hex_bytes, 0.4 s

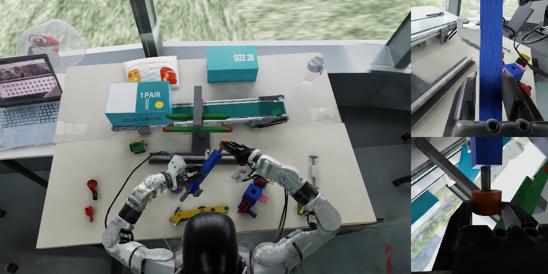R 54 824 390, -71 29 65, -60 -74 -32, 31. L -23 910 329, 90 23 37, 42 -26 -87, 24. Camera 1063, -1 90 45, 100 2 0

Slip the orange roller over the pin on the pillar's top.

84A7FC8168007F9805FFF800800800800800800FFF
